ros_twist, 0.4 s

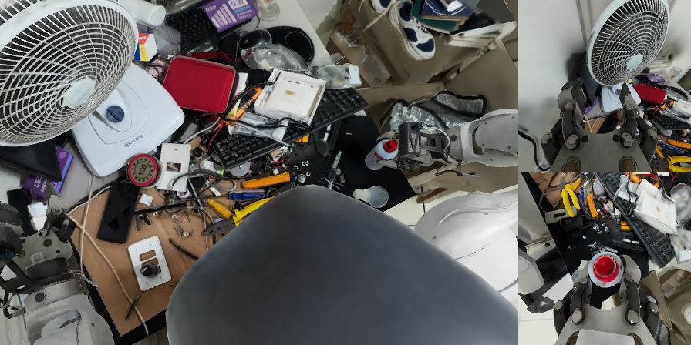R 186 -386 145, 55 61 -57, 74 -68 -1, 42. L 474 210 413, 96 -26 -4, -26 -97 0, 60. Camera 166 -6 1009, 18 -15 -97, -63 -78 0

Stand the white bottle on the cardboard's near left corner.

right_twist: {linear: {x: 0.044, y: 0.109, z: 0.014}, angular: {x: 0.01, y: -0.01, z: 0.08}}
right_gripper: {position: 0.025}
left_twist: {linear: {x: 0.000, y: 0.000, z: 0.000}, angular: {x: 0.00, y: 0.00, z: 0.00}}
left_gripper: {position: 0.062}
